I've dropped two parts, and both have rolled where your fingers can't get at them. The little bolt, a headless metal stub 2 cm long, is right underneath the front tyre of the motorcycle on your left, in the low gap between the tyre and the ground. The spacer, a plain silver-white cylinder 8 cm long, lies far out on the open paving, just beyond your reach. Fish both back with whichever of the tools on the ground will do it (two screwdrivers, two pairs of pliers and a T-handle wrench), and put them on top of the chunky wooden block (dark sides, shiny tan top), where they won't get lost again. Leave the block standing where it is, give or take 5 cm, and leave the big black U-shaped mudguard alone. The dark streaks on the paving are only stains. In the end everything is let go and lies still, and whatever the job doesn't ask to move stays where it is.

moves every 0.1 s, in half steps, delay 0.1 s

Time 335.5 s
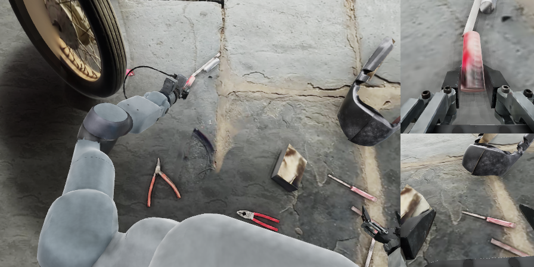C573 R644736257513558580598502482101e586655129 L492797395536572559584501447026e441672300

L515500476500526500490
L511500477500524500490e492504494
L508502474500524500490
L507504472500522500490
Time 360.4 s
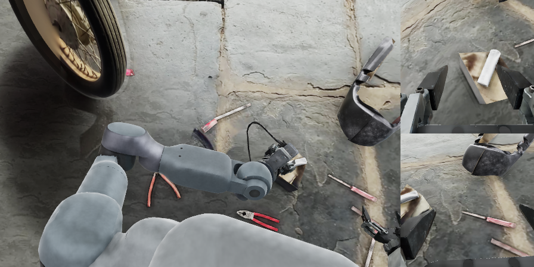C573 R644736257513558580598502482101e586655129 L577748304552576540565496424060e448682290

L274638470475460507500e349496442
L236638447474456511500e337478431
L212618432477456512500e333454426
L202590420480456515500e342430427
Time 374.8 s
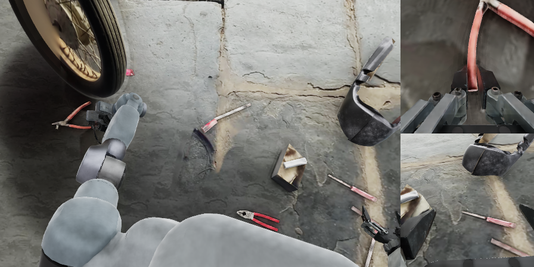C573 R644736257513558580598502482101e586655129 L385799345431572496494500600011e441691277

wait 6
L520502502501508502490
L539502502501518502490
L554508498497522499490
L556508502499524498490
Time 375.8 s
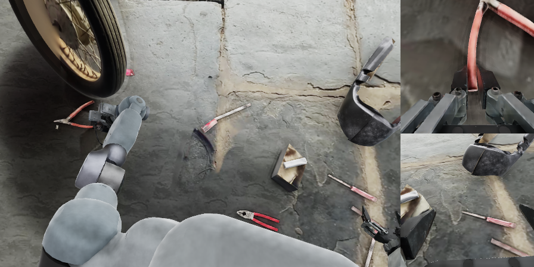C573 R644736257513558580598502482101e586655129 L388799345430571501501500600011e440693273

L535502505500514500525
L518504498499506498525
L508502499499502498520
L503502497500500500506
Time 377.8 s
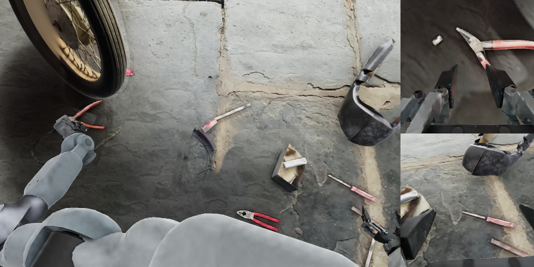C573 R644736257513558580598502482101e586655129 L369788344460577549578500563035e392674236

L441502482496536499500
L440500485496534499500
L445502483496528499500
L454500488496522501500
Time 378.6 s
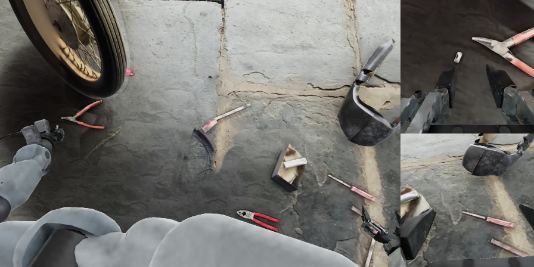C573 R644736257513558580598502482101e586655129 L355788341482580557596500530035e383661238

L479496501500510500500
L479496501500510500500
L478498497498508501500
L481496500500508500500
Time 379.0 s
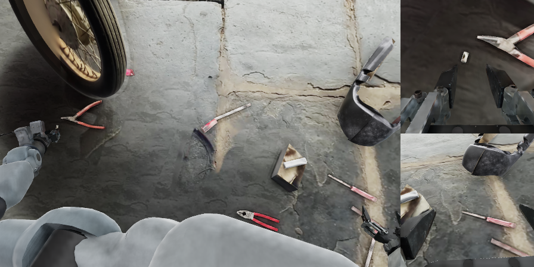C573 R644736257513558580598502482101e586655129 L351788340487581558597500522035e382660240

L488498502
L492500501
hold
hold
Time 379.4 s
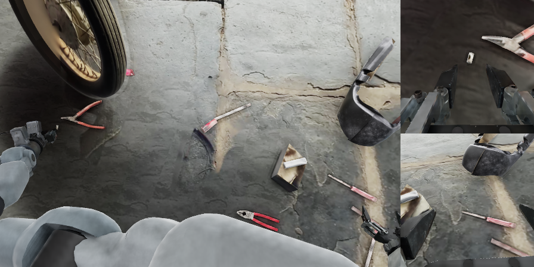C573 R644736257513558580598502482101e586655129 L349788340489581558598500520035e383661241

hold
L498522513498504501500
L496544525496506499500
L490550527496502499494
L483542525496500501494
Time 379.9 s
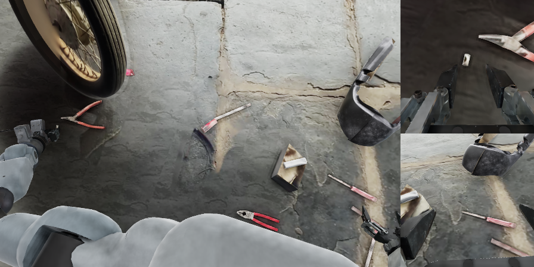C573 R644736257513558580598502482101e586655129 L350793343491582557599499516035e387666246

L486534520
L487526517
L490514508500498500470
L492504501500498500470
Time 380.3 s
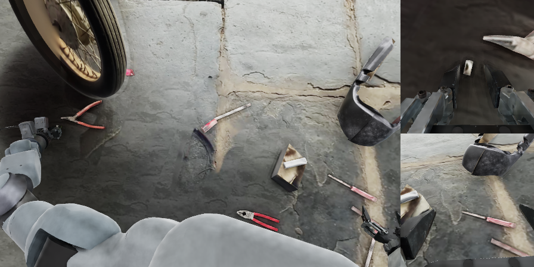C573 R644736257513558580598502482101e586655129 L349800348492582556599499515024e395674256

L493500498499500503482
L500500500500500500492
L501500502500500500492
L500500500500500500492
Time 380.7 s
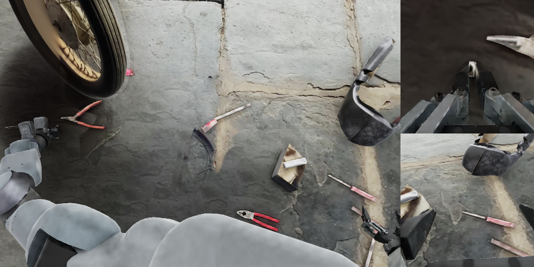C573 R644736257513558580598502482101e586655129 L348800348491582556599500516009e395673256

L508468491500504500492
L517436482500506500492
L547420476500520500492
L583428471499530498492
L591434464499532498492
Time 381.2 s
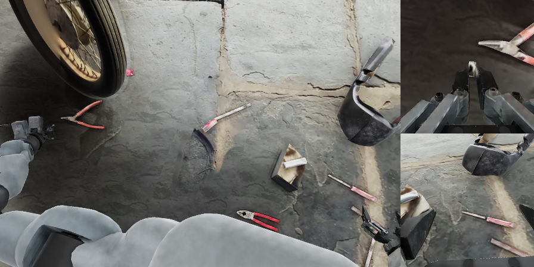C573 R644736257513558580598502482101e586655129 L352788344494582557600501508009e383659246

L587430464499532498492
L584430463497532499492e460378520
L582432461497532499492e472372548
L582434457497532499492
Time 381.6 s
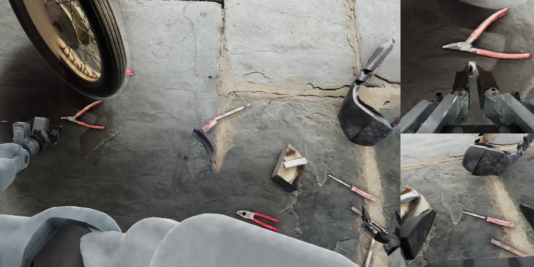C573 R644736257513558580598502482101e586655129 L367772338507582557599501487009e375636248

L581438451497530499492
L582440451496532499492
L587450434491536503492e578410647
L537474441491518503492
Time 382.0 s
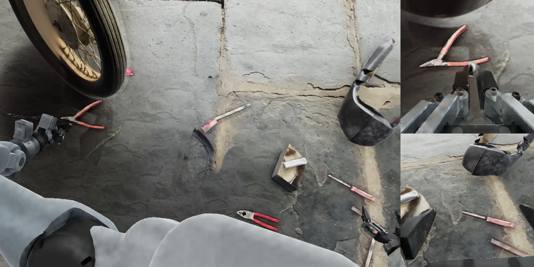C573 R644736257513558580598502482101e586655129 L383757333520581555594501465009e381611276

L511494477
hold
hold
hold
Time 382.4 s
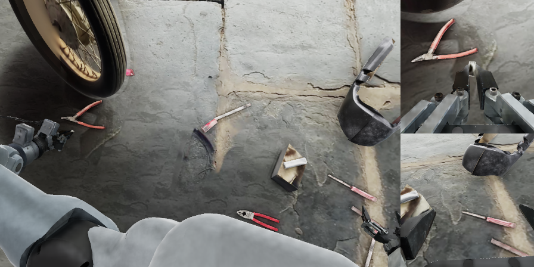C573 R644736257513558580598502482101e586655129 L386755327522583552592500461009e385606281

L504500499e499500496
L506502494497498499492e494498489
L511508483497496497492e487500481
L523512473495496498492e481502470
L535518467492494496492e478504461
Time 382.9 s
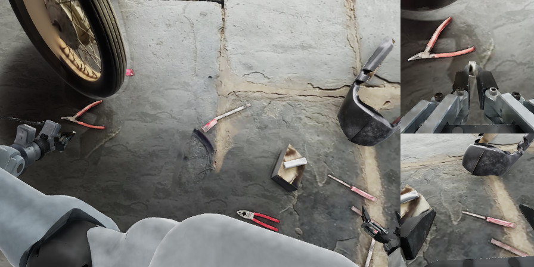C573 R644736257513558580598502482101e586655129 L388756325522584551593499462009e383606279

L555520469492496494492e476510455
L575524466491498492492e476518453
L598524471492500490492e476528453
L620524474494504489492e478538455
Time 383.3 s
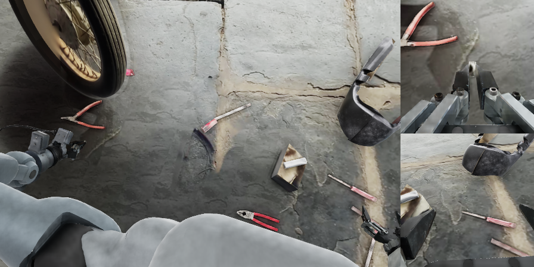C573 R644736257513558580598502482101e586655129 L399761318523586545593494464009e379608270

L640520484496508489492e482548460
L658512492498514488492e487556468
L671500505502518489492e492560477
L678488513505522490492e500564487
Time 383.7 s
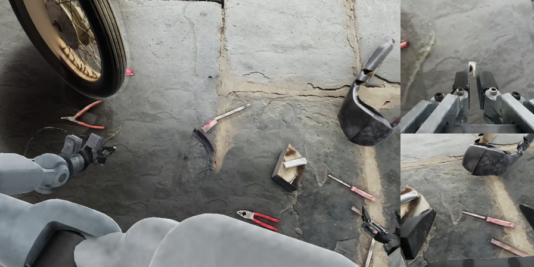C573 R644736257513558580598502482101e586655129 L427765314532586540589487457009e375618263

L682474520509524490492e506564498
L677458530514526493492e512562511
L669450531515528495492e515556518
L655440533518526496492e519550523
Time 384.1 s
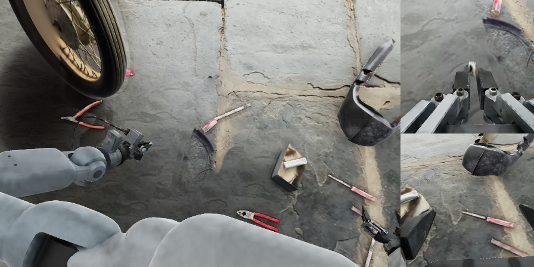C573 R644736257513558580598502482101e586655129 L462760318542582539579488440008e376631263

L636438534520524497492e520542527
L617440527520522497492e520534527
L592446521516518499492e517526524
L567458515513512500492e513518519
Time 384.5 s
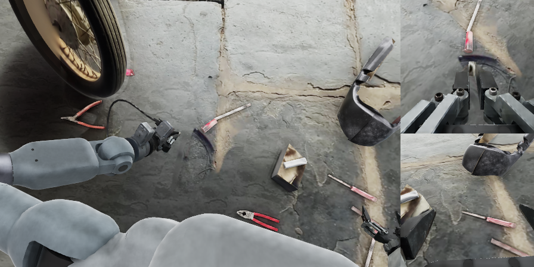C573 R644736257513558580598502482101e586655129 L487749324549576542568496427008e380639267

L541474509508508499492e509510514
L520490502e504504505
L504498501
hold
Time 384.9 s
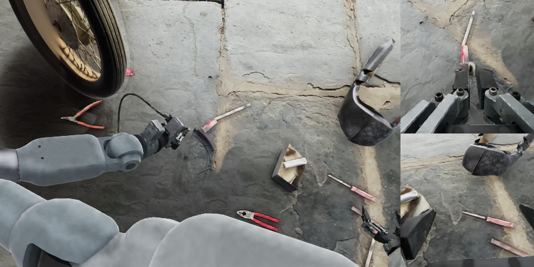C573 R644736257513558580598502482101e586655129 L494744326551574543564500424008e382641270

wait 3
L530504488500504500492
L556508479500508500492
L569508474500510500492
L566508475500510500492
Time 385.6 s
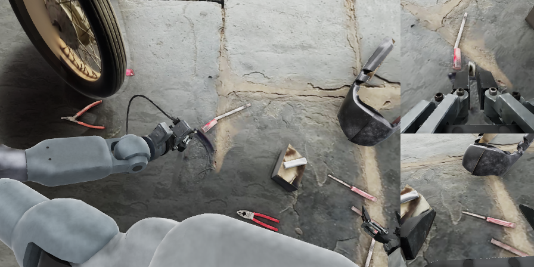C573 R644736257513558580598502482101e586655129 L502745323553574541561500421008e384646271

L566508475500510500492
L562510477501510502492
L562510479501510502492
L562512479500510500492
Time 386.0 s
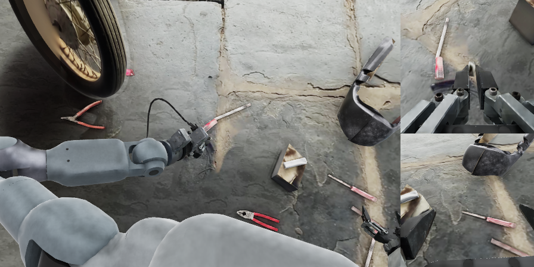C573 R644736257513558580598502482101e586655129 L515747317556575536555500416008e391655274

L562512479500510500492
L560512477499510503492
L562510479501510502492
L563510480501510502493
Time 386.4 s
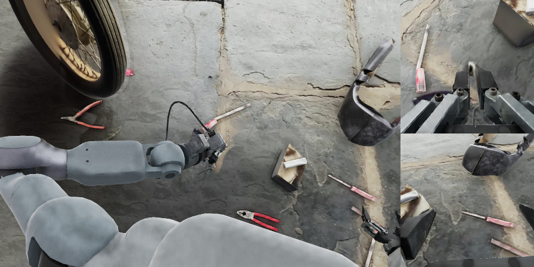C573 R644736257513558580598502482101e586655129 L529749311558575531548500412008e399664278

L561514479501510502492
L561510481501510502492
L561514479501510502493e552520533
L563512480500510500493e555516538
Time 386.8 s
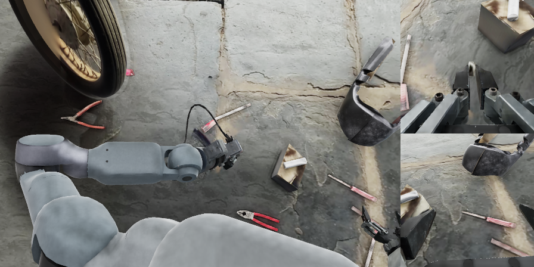C573 R644736257513558580598502482101e586655129 L542751306560576527541500409008e409671281

L561512479501510502493
L561512479501510502493
L562512479501510502493
L561514481501510502493e562508534
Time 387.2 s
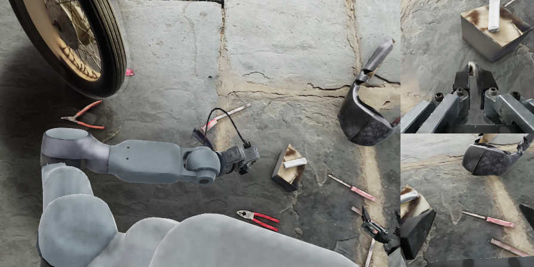C573 R644736257513558580598502482101e586655129 L556753300561576522534500406008e420676287

L562514479501510502493e566500539
L560514484501510504493
L561514481501510502493
L561514481501510502493
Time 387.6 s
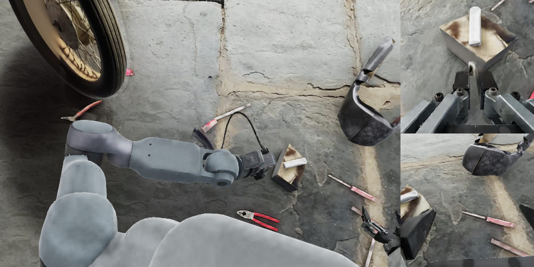C573 R644736257513558580598502482101e586655129 L569755295562577517527500404008e434678292

L559520480501508502493e570496527
L559522482501508502493e573492528
L552534486503506503493
L547540488
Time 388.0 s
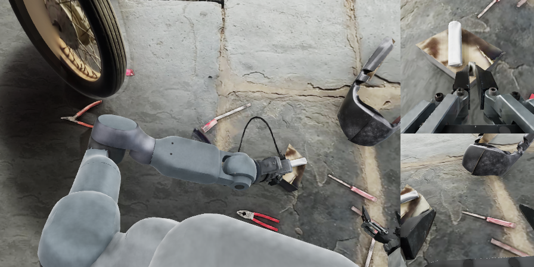C573 R644736257513558580598502482101e586655129 L582758290563577513520500402008e447678295

L525532493501502502493
L518530496e530494509
L516530499e533494510
L518526498
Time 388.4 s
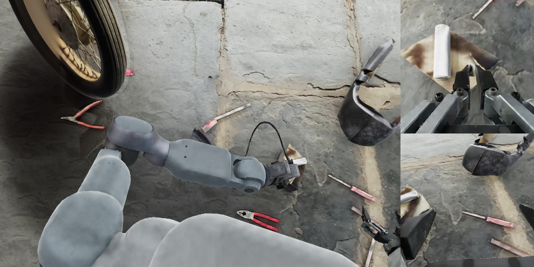C573 R644736257513558580598502482101e586655129 L589764287563577512519499402008e455680295

L511524502
L509518501
L504518499
L500518500
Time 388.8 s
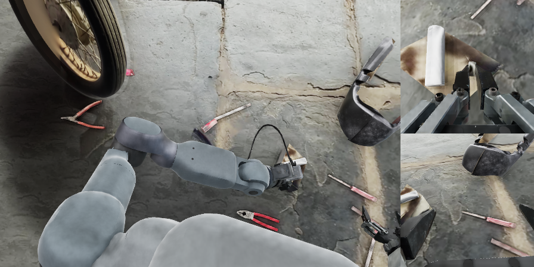C573 R644736257513558580598502482101e586655129 L592768287562577512519500402008e460680294

L500518500
L500518500
L500518500
L498512501
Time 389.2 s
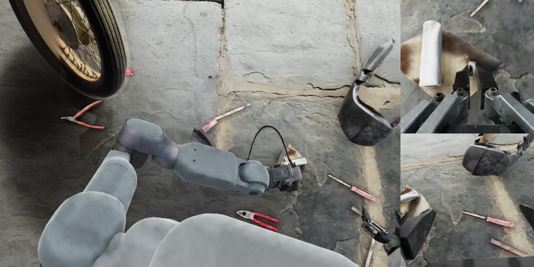C573 R644736257513558580598502482101e586655129 L592771286562577512519500402008e461681293

L500506500
L500504500e504494507
L498504501
L498504501
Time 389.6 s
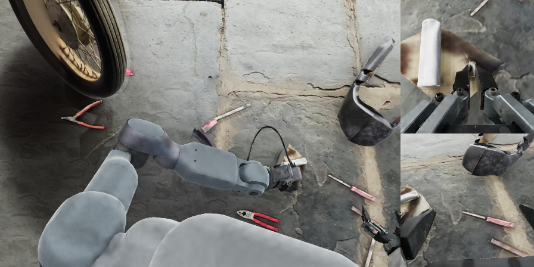C573 R644736257513558580598502482101e586655129 L592772286562577512519500402008e461681294

L498504501
L498504501
L498504501
L496504501
L498504501
L498504501
L498504501
L498504501
L498504501
L498502501500500500516
L498502501500500500516
L498502501500500500513
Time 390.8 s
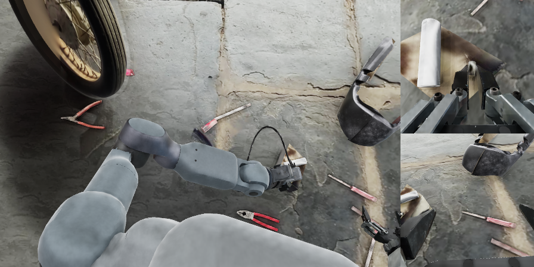C573 R644736257513558580598502482101e586655129 L592772286562577512519500402015e462681294

hold
hold
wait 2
L489458498
L476418498
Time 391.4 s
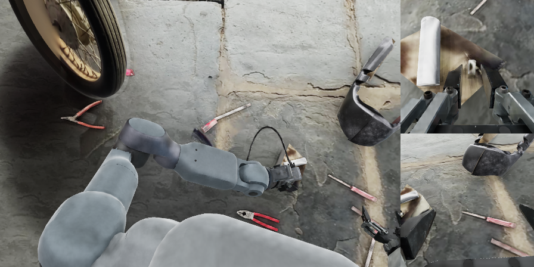C573 R644736257513558580598502482101e586655129 L591772286562578512519500402023e460680294

L474392505501490496516
L471390508500482494516
L461396505500478494533e450486509
L459398510501474491525e456486509
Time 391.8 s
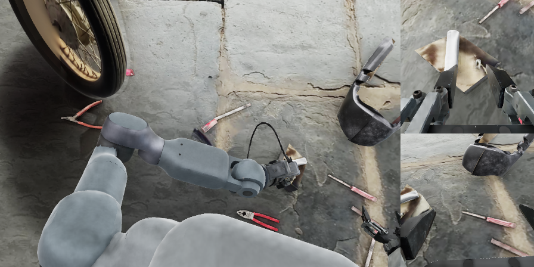C573 R644736257513558580598502482101e586655129 L584753289561577519529500404041e451678297

L480434503502486493515
L498474494
L502496499
hold
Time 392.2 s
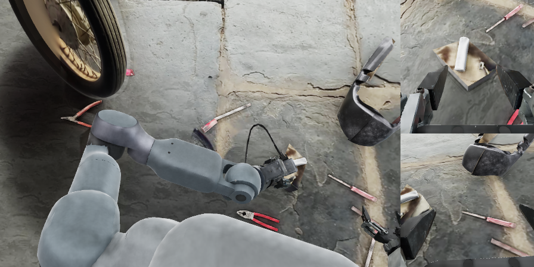C573 R644736257513558580598502482101e586655129 L580743289561575525537500407060e446676298

hold
hold
hold
hold
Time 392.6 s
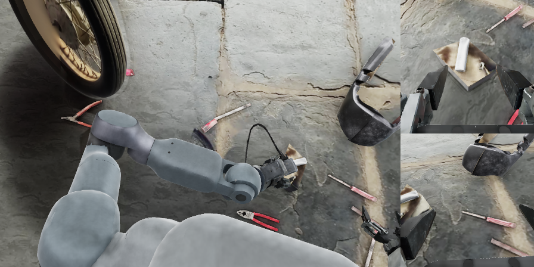C573 R644736257513558580598502482101e586655129 L580743290561575525537500407060e446676298

hold
hold
hold
hold
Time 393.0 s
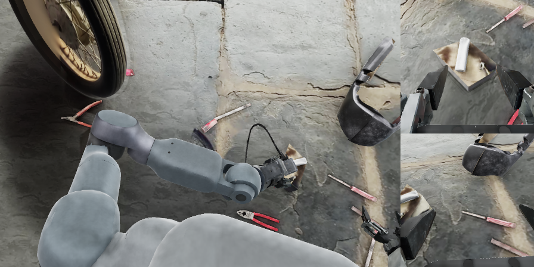C573 R644736257513558580598502482101e586655129 L580743290561575525538500407060e446676298

hold
hold
hold
hold
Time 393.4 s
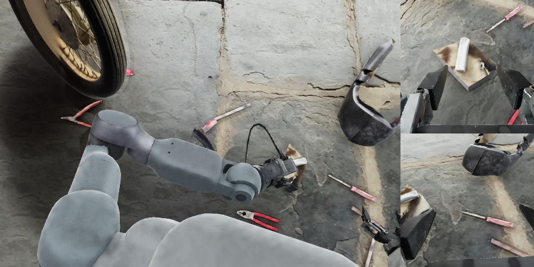C573 R644736257513558580598502482101e586655129 L580743290561575525538500407060e446676298

done
